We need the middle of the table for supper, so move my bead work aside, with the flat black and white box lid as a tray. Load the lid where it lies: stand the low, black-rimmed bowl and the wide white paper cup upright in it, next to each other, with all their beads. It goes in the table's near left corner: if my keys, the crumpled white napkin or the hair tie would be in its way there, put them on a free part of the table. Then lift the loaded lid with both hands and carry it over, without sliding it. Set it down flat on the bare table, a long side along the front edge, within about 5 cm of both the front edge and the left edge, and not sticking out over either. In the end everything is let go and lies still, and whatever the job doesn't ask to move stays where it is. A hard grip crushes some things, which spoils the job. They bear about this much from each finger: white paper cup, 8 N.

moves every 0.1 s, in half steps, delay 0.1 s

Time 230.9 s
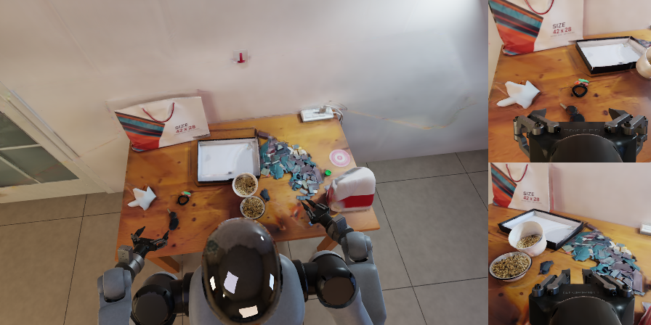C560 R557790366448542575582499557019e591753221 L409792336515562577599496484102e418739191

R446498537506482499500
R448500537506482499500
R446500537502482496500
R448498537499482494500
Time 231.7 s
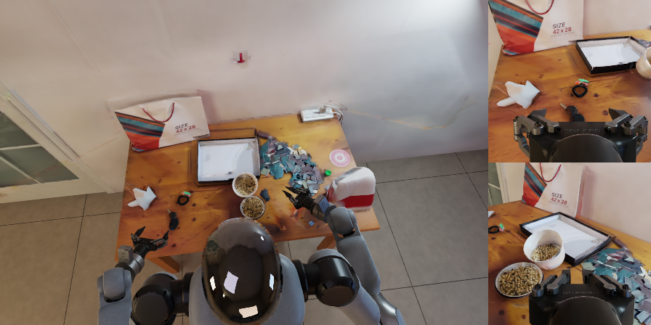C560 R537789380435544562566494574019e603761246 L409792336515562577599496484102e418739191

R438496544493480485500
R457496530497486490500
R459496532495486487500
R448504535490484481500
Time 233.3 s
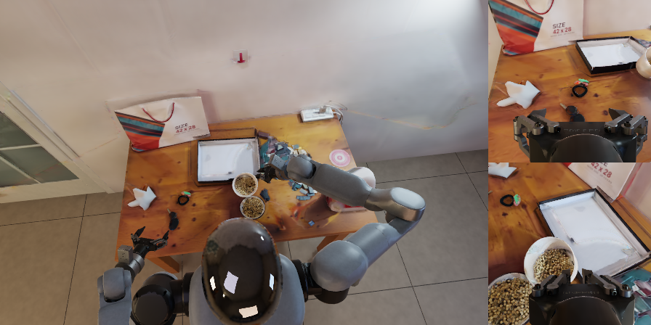C560 R509792401443575532539491592019e620718326 L409792336515562577599496484102e418739191

R493508505498498496500
R493508505496498496500e487470527
R495506508e488468525
R499502506
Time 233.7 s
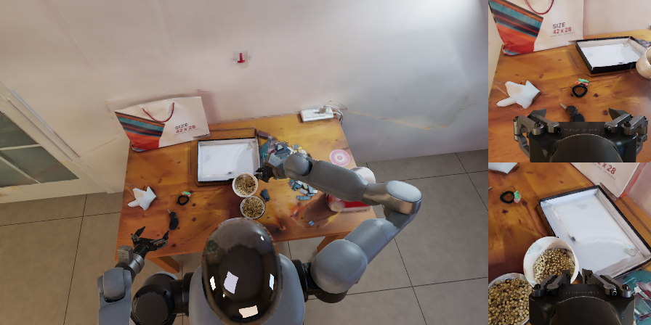C560 R507794401444577530537491592019e618714330 L409792336515562577599496484102e418739191

hold
hold
hold
R489514505504500500500
R479528510508500501500
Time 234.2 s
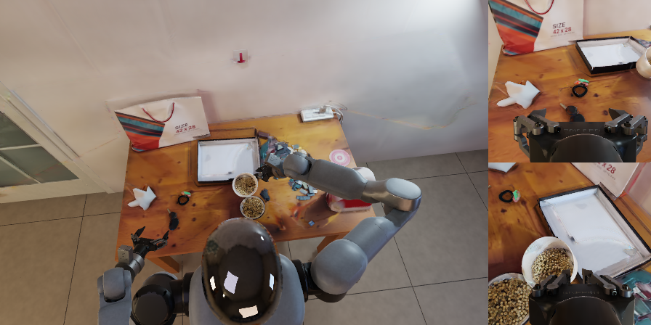C560 R507794403444577532538489592019e617713332 L409792336515562577599496484102e418739191

R484526500
R488524501502500500500e486486519
R487520511504500500500e484478523
R489524509
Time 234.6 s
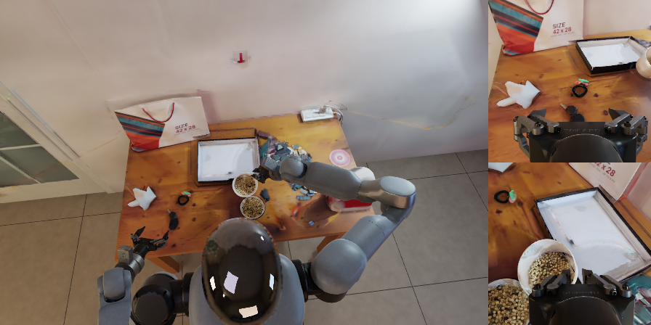C560 R503798404444575534538487592019e615713334 L409792336515562577599496484102e418739191

R495514508
R495510506
R493512505e489482515
R494514503e486478519
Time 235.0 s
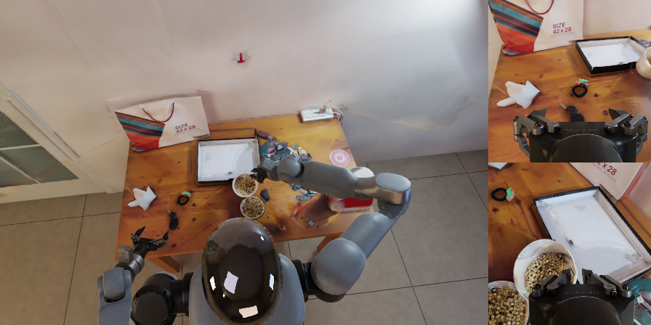C560 R501801405444575534538487592019e612712337 L409792336515562577599496484102e418739191

R497510506
R495510506
R493510505
R496510504e487482515
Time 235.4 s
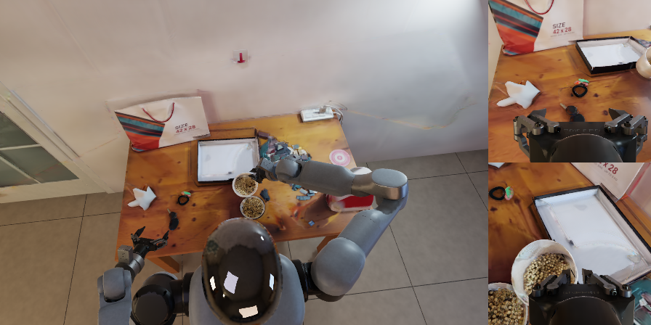C560 R500803406444575534537486592019e610710339 L409792336515562577599496484102e418739191

R498508502e491482511
R502502502
hold
hold
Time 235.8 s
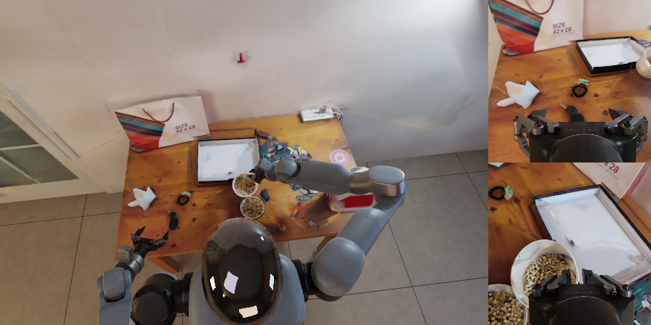C560 R500804406444576534537486592019e609708341 L409792336515562577599496484102e418739191

hold
R500500500502500500487
R500500500502500500487
R500502498500500500492
hold
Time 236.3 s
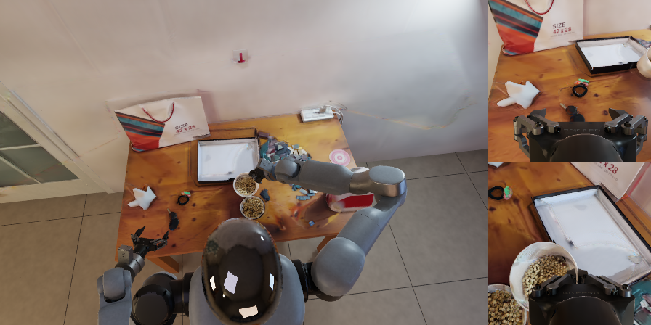C560 R500804407444575535537486592004e609708341 L409792336515562577599496484102e418739191

hold
hold
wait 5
R500488500492500499500
R500476498484500498500
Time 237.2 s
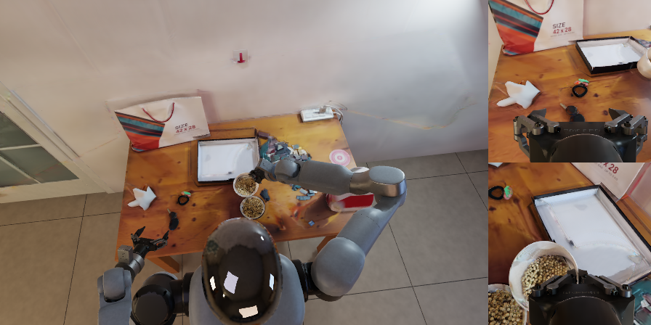C560 R500804405445577532537488592004e608707342 L409792336515562577599496484102e418739191

R497464508480500498500
R495458512478500498500e473446526
R496462518478500498500e465438531
R502466522478500496500
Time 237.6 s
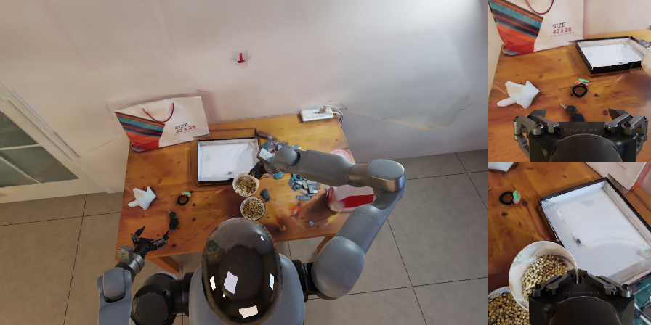C560 R500799405445581520537502593004e605702344 L409792336515562577599496484102e418739191

R503474528476502496500
R499476534476502496500
R498484540476504496500e434454538
R498488540476506498500e426452539
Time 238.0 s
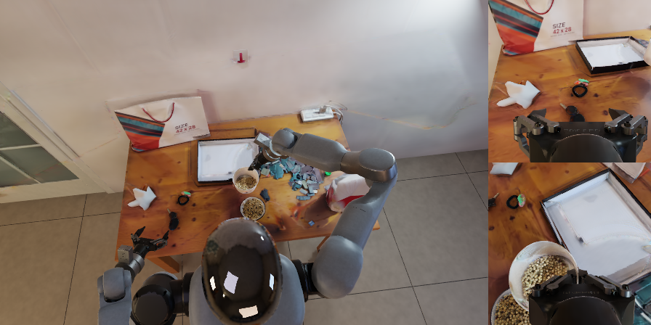C560 R499795408447585504537519591004e597695350 L409792336515562577599496484102e418739191

R504492563488508495500
R504496583498512496500
R497496574502510498500
R495500570502510498500
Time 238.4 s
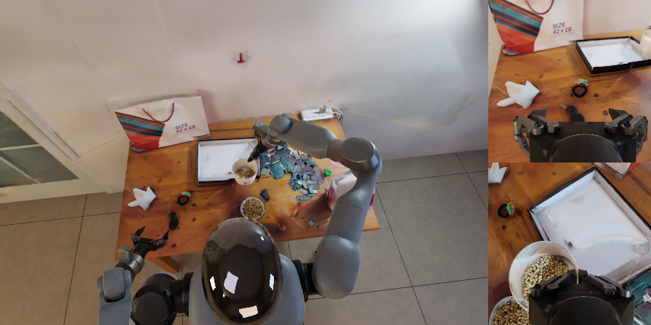C560 R499794421449586501544524587004e584690357 L409792336515562577599496484102e418739191

R495500574502512498500e444492519
R495498572504512500500e442488519
R501500574504510498500
R501500578504512498500
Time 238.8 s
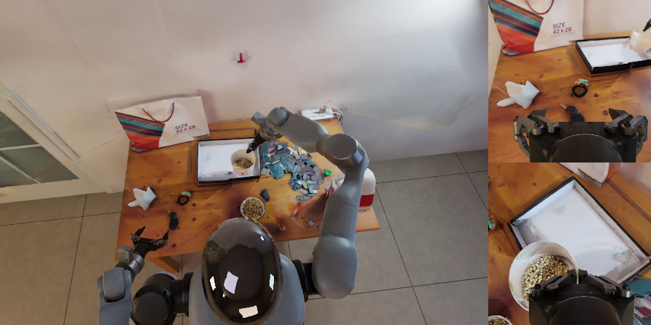C560 R499795434450586506550523584004e574691360 L409792336515562577599496484102e418739191

R497502574504512498500
R496524560502512498500
R497542550502512498500e445536511
R498550538502510498500e451538507
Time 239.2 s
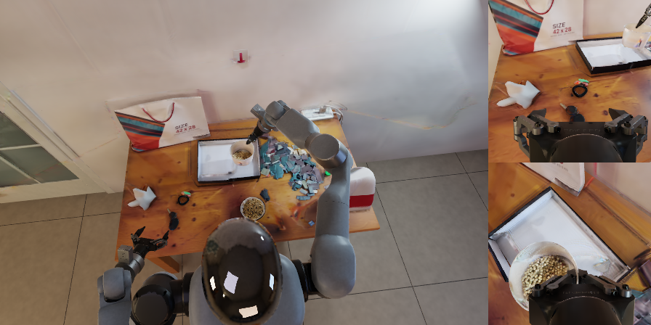C560 R498800446451587511557522579004e565696362 L409792336515562577599496484102e418739191

R502526522
R499520510
R497524506
R498530502500502500500
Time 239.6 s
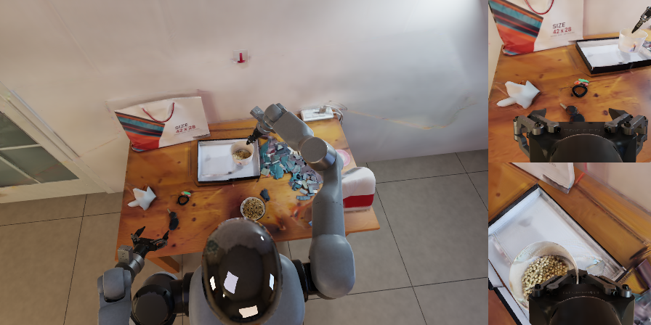C560 R498806449453587513559520578004e560701363 L409792336515562577599496484102e418739191

R498524502
R496516504
R496512502
R496510500
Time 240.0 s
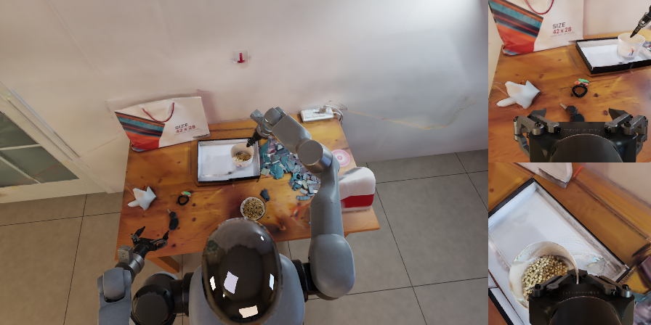C560 R498810449453587514560520578004e558705363 L409792336515562577599496484102e418739191

R498508502
R498508502
R498510502500502500500e488498501
R498508502e488496501
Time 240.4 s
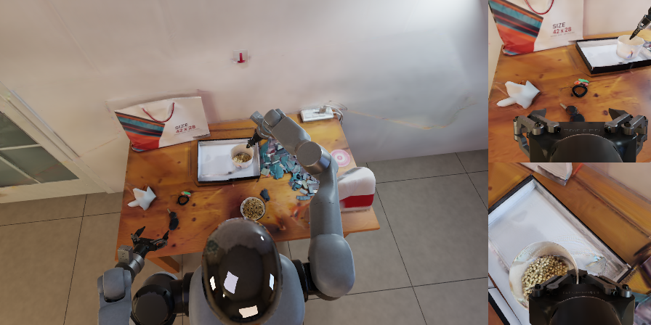C560 R498812449453587514560520577004e557706363 L409792336515562577599496484102e418739191

hold
hold
hold
hold
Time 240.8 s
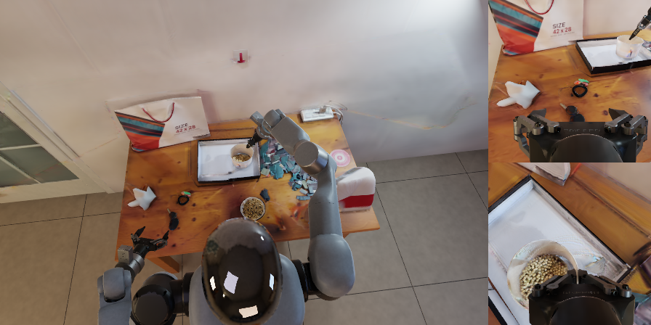C560 R498813449453587514561520577004e556706363 L409792336515562577599496484102e417739191

hold
R498500498500500500515 L526506504493504487460
R498500498500500500515 L551510509486508475460
R498498500500500502511 L565512516485510468460e425502533
R500496502 L567514516483508468460e400474533
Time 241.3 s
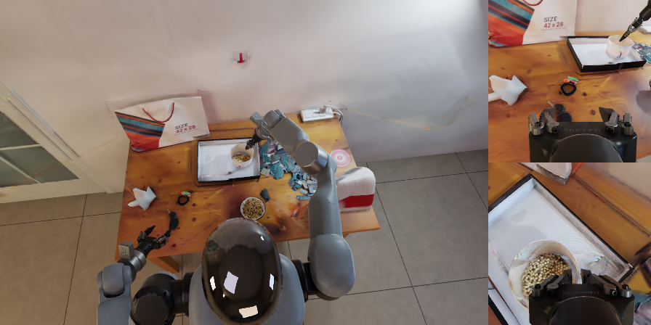C560 R498814448453587514560520577016e556705363 L416792337526564573597482481068e412741194

R512470497 L565520510483506470460
R525444492 L564520508483504472471
R520444496 L544516506488502481486e429466529
R522452484506490505500 L546516506488502483495e443478533
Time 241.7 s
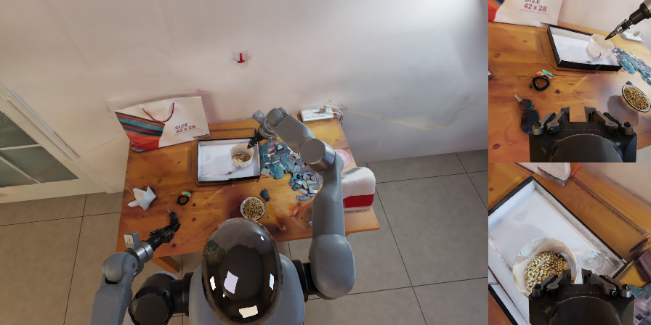C560 R502806448453587515561520577017e563699363 L431793340543564564589459481022e394736202

R529456467507482509500 L559518510484498476500
R535462471505486507500 L551512509488500481500
R533472469507484507500e550456485 L551514509488498483500e465502535
R528476458511476511500e554462481 L559516512486494479500e466508541
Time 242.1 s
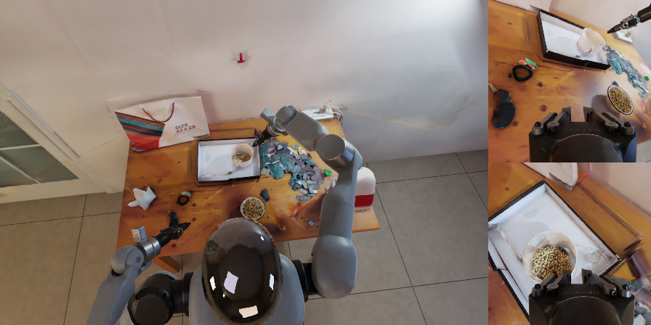C560 R507799443446583514550518585017e574691360 L442795341551563559582445487021e386736209

R536482461509480509500 L557514511488496483500
R538486463507480509500 L557514511485494485500
R528484456509476511500 L565514514484492482500e473520550
R534486463509480509500 L565510512485492485500e465506553
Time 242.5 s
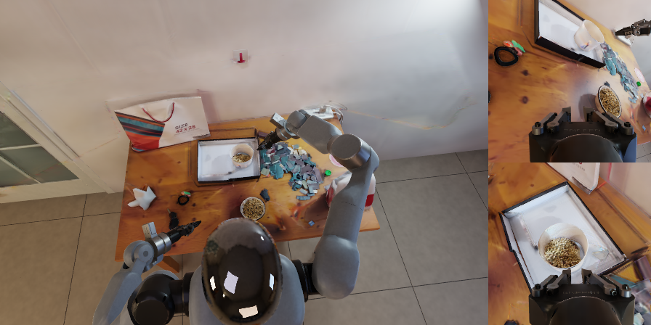C560 R513796437440579511537515592017e582687357 L453797344556562555576435496021e383740215

R534488461509480509500 L563514510483492488500
R530488457511476511500 L571512513479490488500
R532492461509480511500e553506473 L567506514483490488500e484530561
R534492459509480511500e553510471 L567506516483490490500e479526572
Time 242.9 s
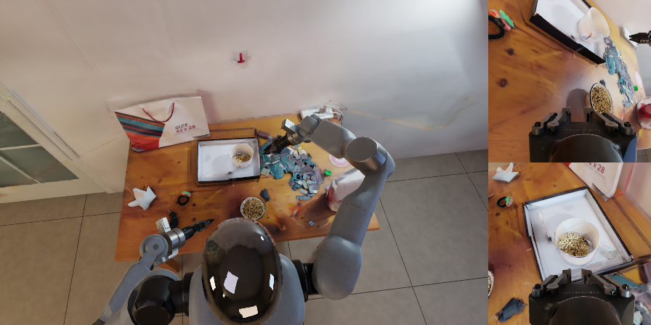C560 R521795428433574506519510598017e593686352 L467799348558564551568428513021e380747227

R530488455511476513500 L567516510476490494500
R528492460509480509500 L561508512480492494500
R530494461509480509500 L559508514480492496500e522554568
R528492458511478511500 L555514515478490498500e525554575
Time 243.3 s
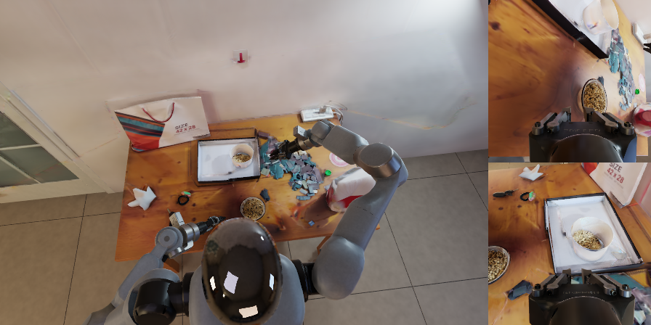C560 R525793420427568500503503600017e601687347 L479802350556570544564429529021e382756239

R530496463509482509500 L551514513480492498500
R516498475504490504500 L531508509488496499500
R502504482504492504500e513516491 L521510510492496499500
R496508484504490504500e511518495 L517516510492496501500
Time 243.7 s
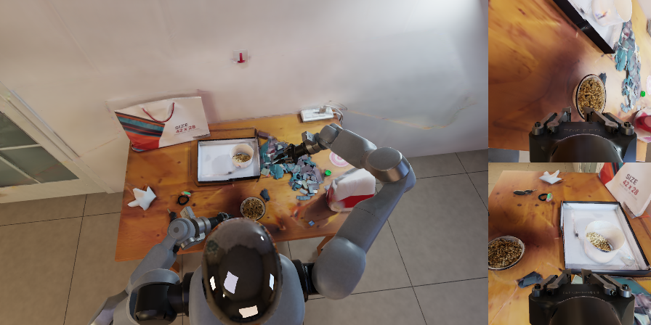C560 R529792416424565497494498600017e605688344 L486804352555573540563432538021e386764249

R496510484504492504500 L521518508490498501500
R497506490504494504500 L515514507492498499500
R497504492504496504500 L511512507494498499500
R497504492502496502500 L510512505
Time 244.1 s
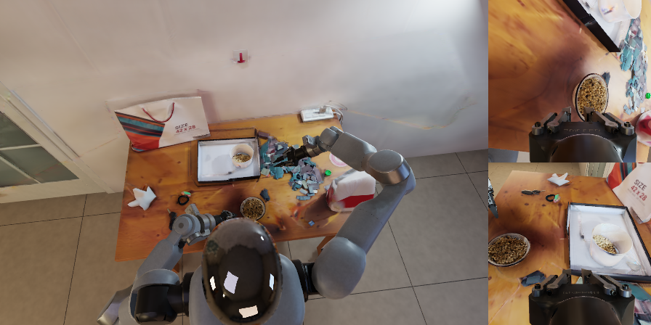C560 R529794413423563494489496599017e606691344 L489806354554576537562435543021e390768253

R497502494502496502500 L510508505496498500500
R497502494502494502500 L508508505494498501500
R499504494 L510508505
R498502498502496500500 L510506505496498500500
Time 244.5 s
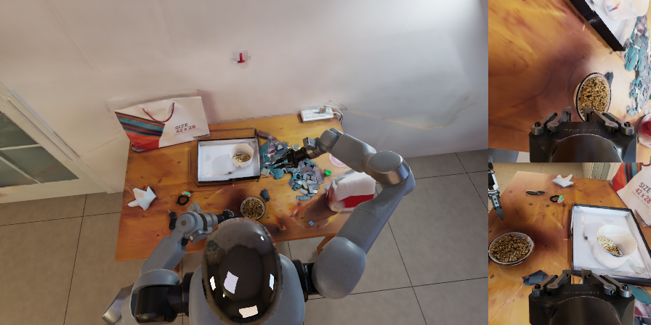C560 R528795411422562492486495599017e606692344 L491808355554577534562436546021e393770256

L504506502
hold
hold
hold
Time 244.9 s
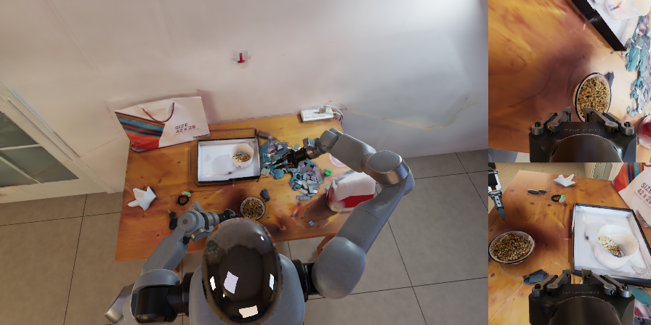C560 R528796411422562492485494599017e606692344 L492809355553578534562437547021e394771257

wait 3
L510514505
L519528510
L521534512
L515528511
L511522509
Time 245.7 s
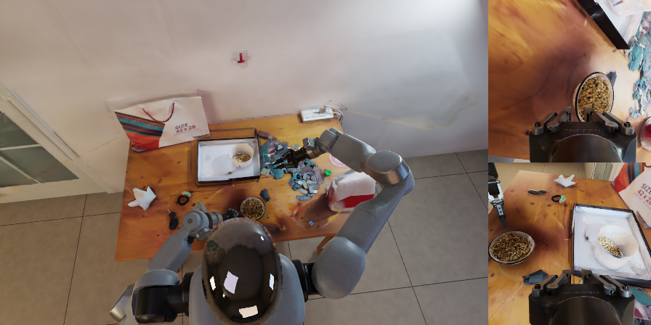C560 R528795411422562492485494599017e606692344 L496814357553578534561437548021e397773259

L507512507
L506510505
L505510507
L508512505
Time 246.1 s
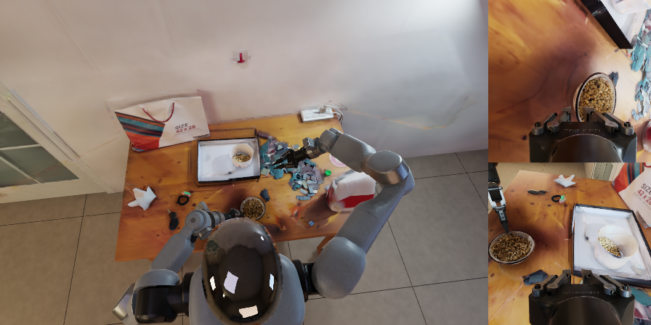C560 R528795411422562492485494599017e606692344 L497816358553578534561437548021e399774260

L507510507
L506510505
L506510505
L504508504
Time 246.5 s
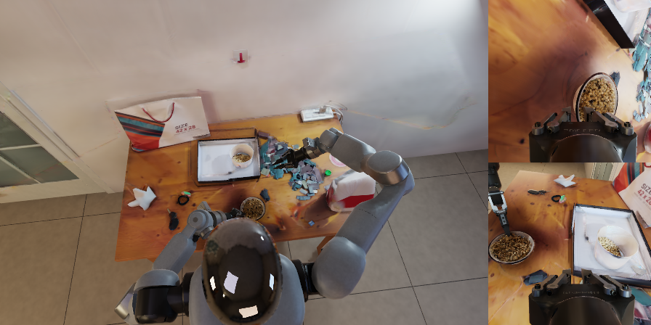C560 R528795411422562492485494599017e606692344 L498818359553578534561437548021e400775260

L502504502
hold
hold
hold
L500502500502500500480
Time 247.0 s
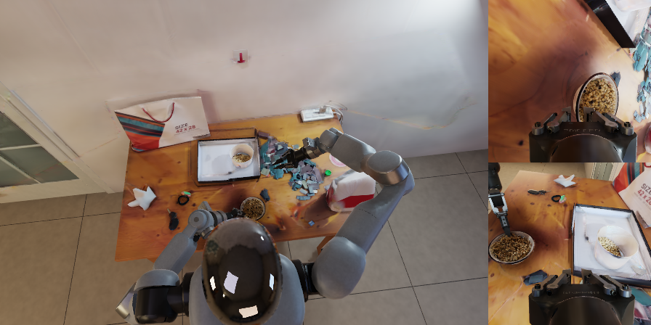C560 R528795411422562492485494599017e606692344 L499819360553578534561437548021e400775260

L500502500500500500480
L498504498500500502488
L498504498500500502493
hold
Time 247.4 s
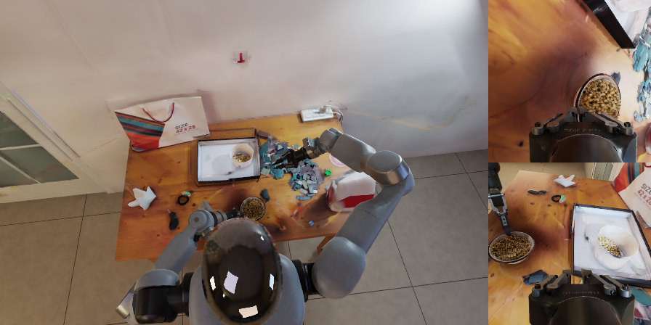C560 R528795411422562492485494599017e606692344 L499819360553578534562437547004e400775260

hold
hold
L500478500
L500458500
L497428510502498498497
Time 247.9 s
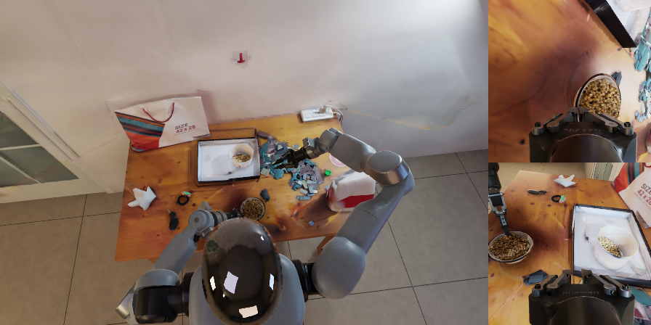C560 R528795411422562492485494599017e606692344 L498817358552579533562439548004e400775261

L494406522504496496497
L482418542504494496497
L472440558504494498497
L468460557502494500497
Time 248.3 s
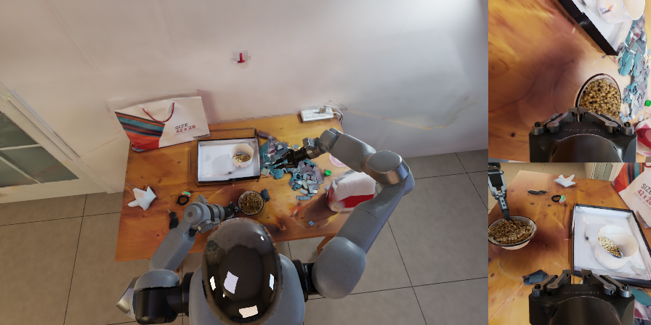C560 R528795411422562492485494599017e606692344 L495805363552578535560438550004e400775266

L468474559502494500497
L464484565502494498497e474482542
L462490561502494498497e470478539
L456494562502494500497
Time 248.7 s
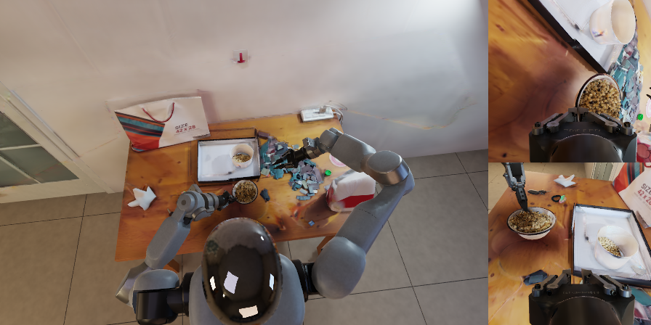C560 R528795411422562492485494599017e606692344 L489801374551578537558437552004e398773274

L460494565502494500497
L458492564502492500497
L460492563502494500497
L460492565502494500497e482480539
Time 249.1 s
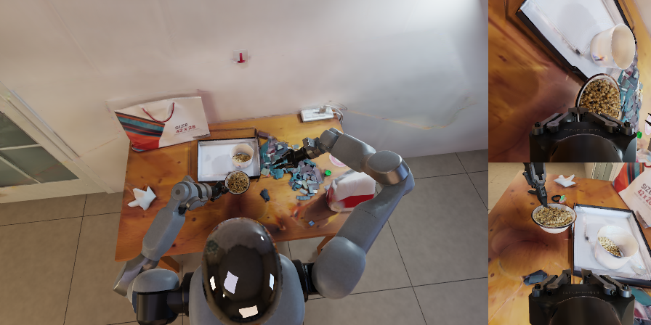C560 R528795411422562492485494599017e606692344 L481801386549578539557438554004e396771280

L462492563502494498497e482478537
L458494562500494500497
L460496565500494500497
L460492563502494500497
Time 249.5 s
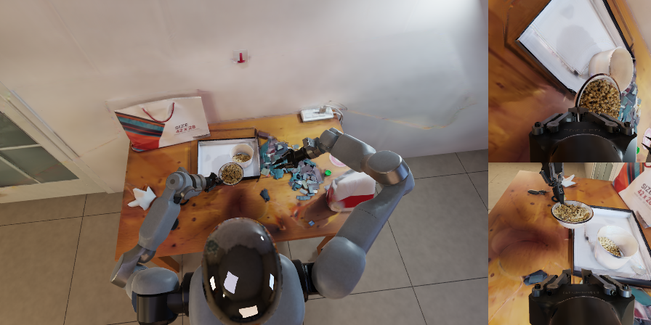C560 R528795411422562492485494599017e606692344 L472801399547578541554438556004e394767287

L464492561502494498497
L462490565502494498497
L464490563502494498497e495480536
L462496563500494498497e493478535
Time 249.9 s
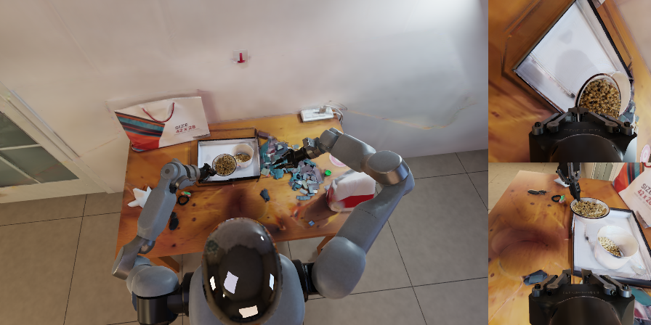C560 R528795411422562492485494599017e606692344 L466801409546578543553437558004e394765293

L458502564500494500497
L458504560502492500497
L469520551502494498497
L476534544500494498497
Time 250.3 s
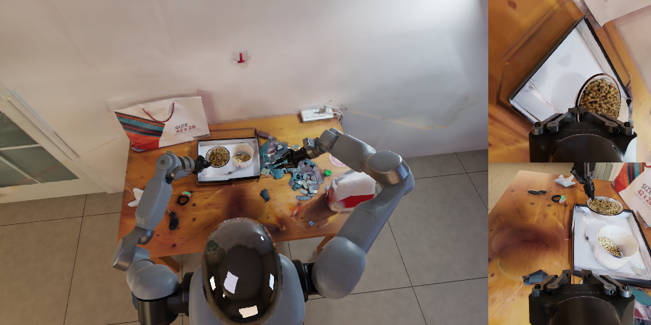C560 R528795411422562492485494599017e606692344 L458803421544578545550437560004e394762299

L474540540500494500497
L488518525e495488514
L497516512e489488505
L497518508
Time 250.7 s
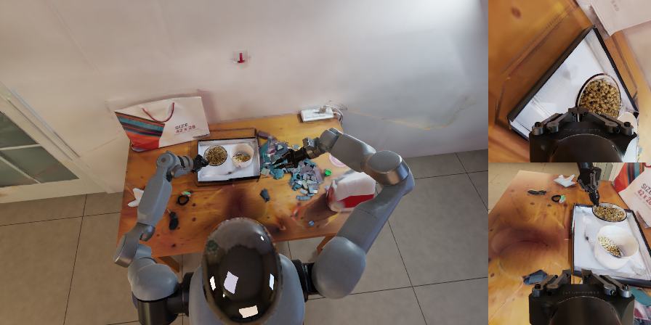C560 R528795411422562492485494599017e606692344 L455810426543578546548438561004e395762302

L495524506
L497520506
L503514506
L504508504
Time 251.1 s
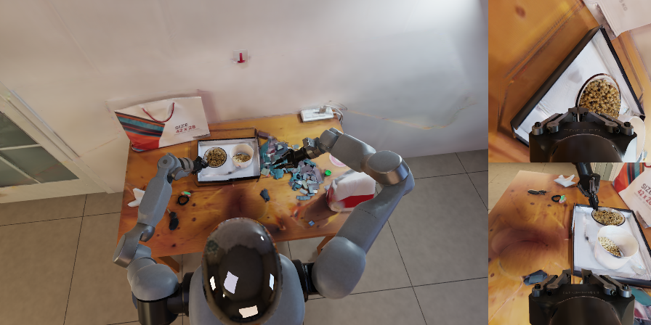C560 R528795411422562492485494599017e606692344 L454815427542578546548438561004e395762302

L504506504e488490501
L502504504502498498497e486488503
L497504506
L497502508
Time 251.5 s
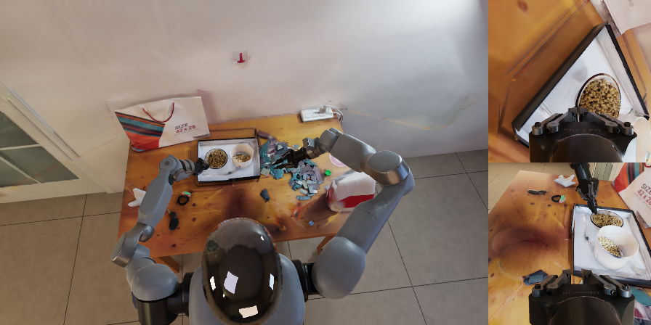C560 R528795411422562492485494599017e606692344 L455818426543578546548437562004e394761302

L499500506
hold
hold
hold
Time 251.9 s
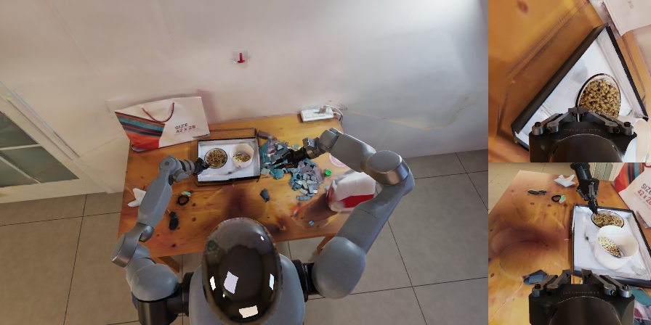C560 R528795411422562492485494599017e606692344 L454818427543577547547437561004e394761301

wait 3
L500500500500500500517
L500500500500500500517
L500500500500500500514
L502498500500500500505
hold
